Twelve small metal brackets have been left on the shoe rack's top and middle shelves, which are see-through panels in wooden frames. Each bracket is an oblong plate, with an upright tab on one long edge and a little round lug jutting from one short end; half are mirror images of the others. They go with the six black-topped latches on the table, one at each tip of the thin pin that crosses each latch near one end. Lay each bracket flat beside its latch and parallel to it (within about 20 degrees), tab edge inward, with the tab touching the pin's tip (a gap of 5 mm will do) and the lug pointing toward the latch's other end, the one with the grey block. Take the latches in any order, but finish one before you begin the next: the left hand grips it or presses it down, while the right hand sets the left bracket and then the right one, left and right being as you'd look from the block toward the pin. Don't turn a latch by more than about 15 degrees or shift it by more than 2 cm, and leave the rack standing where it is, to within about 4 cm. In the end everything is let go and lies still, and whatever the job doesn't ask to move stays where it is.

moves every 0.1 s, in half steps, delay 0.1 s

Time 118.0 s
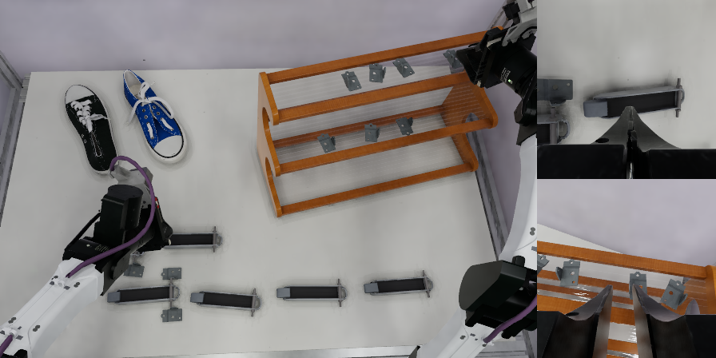C565 R591661390462526589592497540023 L456736329527574561594465501000

R503512512
R507514516500500506500
R509516521
R507512518
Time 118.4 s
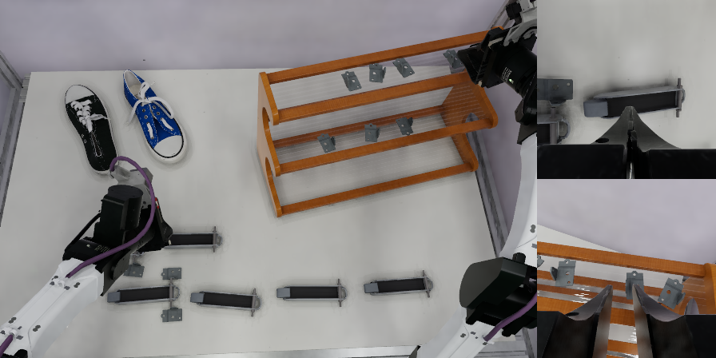C565 R592662391463526589592498539023 L456736329527574561594465501000

R503508514
R499504510
R500498506
R498496506
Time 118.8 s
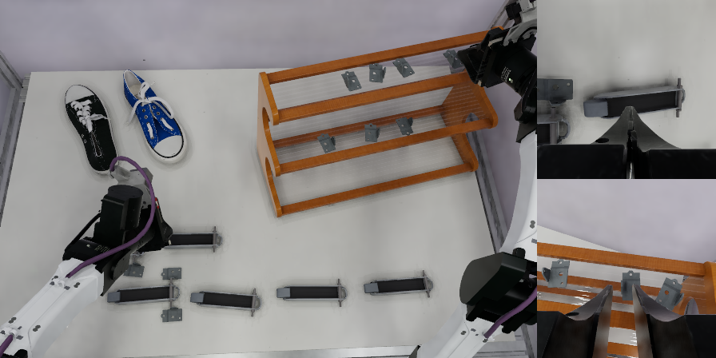C565 R593664393463526589592499538023 L456736329527574561594465501000

R498498504
R498500504
R498504502
hold
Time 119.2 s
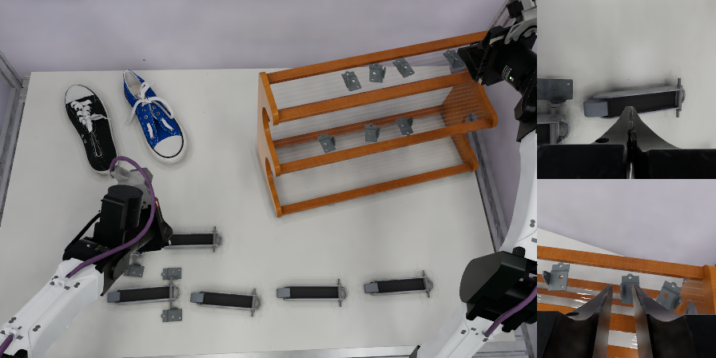C565 R593663393463525589592500539023 L456736329527574561594465501000

hold
hold
hold
R493514510502502498500 L506514504504496500500
R489528519504502496500 L510528509506494498500
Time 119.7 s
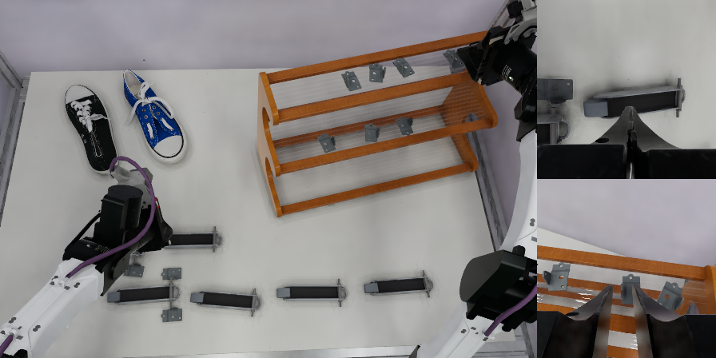C565 R593663393462525589592500539023 L456737329527574561594465501000

R489532519 L512528509506494498500
R493536512 L508528508506496498500
R492524506 L503518512506496498500
R490524501500502498500 L501518510506496498500
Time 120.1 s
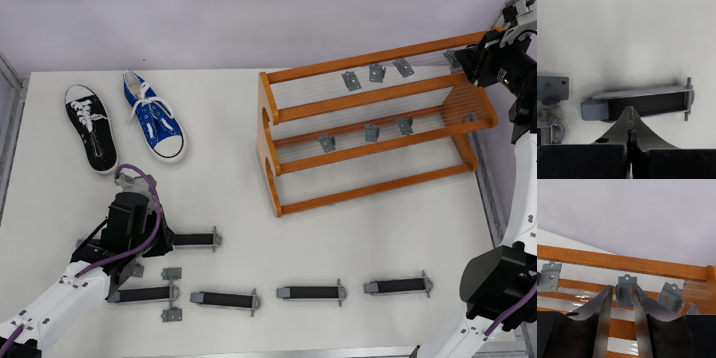C565 R594667395462524589592499539023 L457742328527575561594465502000

R490516497 L501512510
R488508495 L500512506502498500500
R488504493500502498500 L500508506
R488506493 L500510504
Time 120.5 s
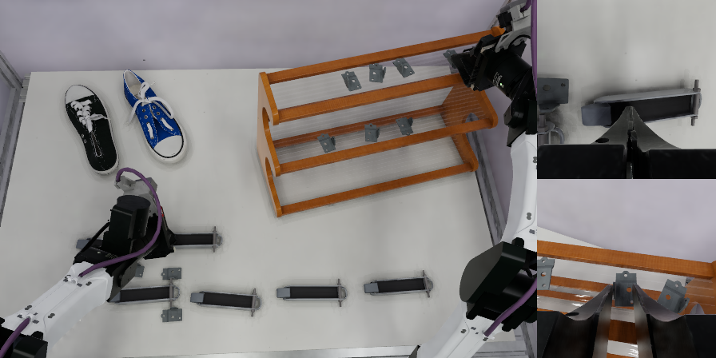C565 R594671396462525589592500539023 L457745328526574561593465503000

R486500491 L496512498498498502500
R486498491 L494514494496498504500
R486500491 L493518488492498506500
R487496489 L493518488492498506500
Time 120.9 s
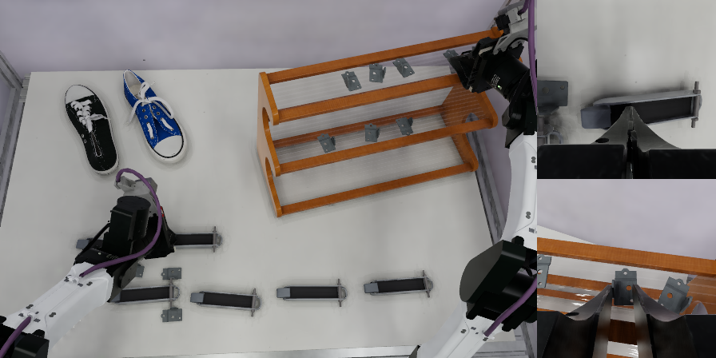C565 R594673396462525589592500539023 L457745328527574562593464503000

R487490489 L493518488492498506500
R487490487 L493518488492498506500
R487490487 L493518488492498506500
R487490487 L493518488492498506500
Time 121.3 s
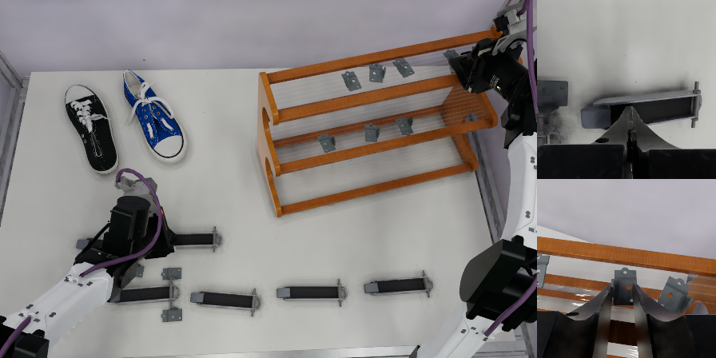C565 R594674397462525589592500539023 L457746328527574562593464503000

R487490489 L493518488492498506500
R492490494 L493518488494500504500
R498494496 L493518488494500504500
R502502498 L493518488492500504500
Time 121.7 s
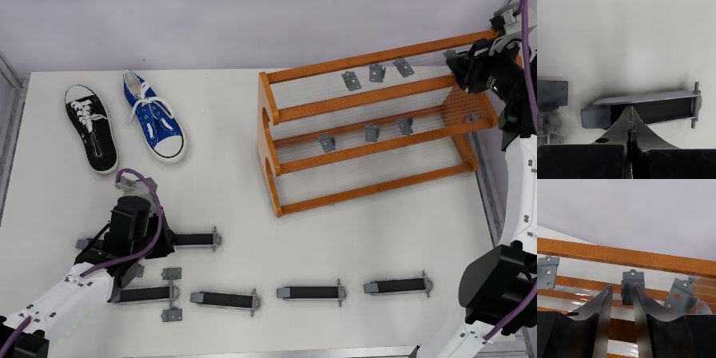C565 R592672395462524589592499539023 L457746328526574562593464503000

R504506498 L493518488492500504500
R502508498 L495516488492500504500
R502506498 L493516488492500504500
R502506500 L493518488492500504500
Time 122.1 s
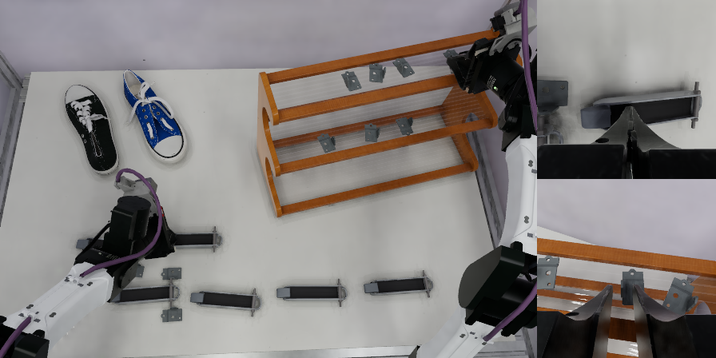C565 R592672395463525590592499538023 L457746328526574562593464503000

R502502500 L493518488494500504500
L493516488494500504500
L493518488492500504500
R502500502 L495518488492500504500
R502502502 L493516488494500504500
L493516488494500504500
L493518488492500504500
L493518488492500504500
L493518488492500504500
L493518488492500504500
L493518488492500504500
L495516488492500504500
L495516488492500504500
L493518488492500504500
L493518488494500504500
L493516488494500504500
L493516488492500504500
L493516488492500504500
R500502502498500500477 L493516488494500504500
